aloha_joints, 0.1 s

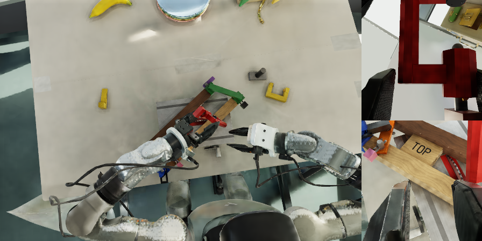R joints -93 -98 75 -41 96 25 23, 213 -36 209, 22 82 -52, 96 -29 -5, 26. L joints -61 87 -44 -35 56 -21 -3, 269 25 232, 49 -82 -30, 68 57 -45, 49. Camera 176 101 833, 16 -2 -99, -10 -99 0
[-1.059, 1.515, -0.760, -0.613, 0.974, -0.369, -0.054, 0.61, -1.626, -1.709, 1.304, -0.716, 1.667, 0.445, 0.403, 0.32]

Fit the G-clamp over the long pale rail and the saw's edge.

[-1.160, 1.488, -0.770, -0.567, 1.056, -0.548, -0.005, 0.10, -1.626, -1.709, 1.304, -0.716, 1.667, 0.445, 0.403, 0.34]
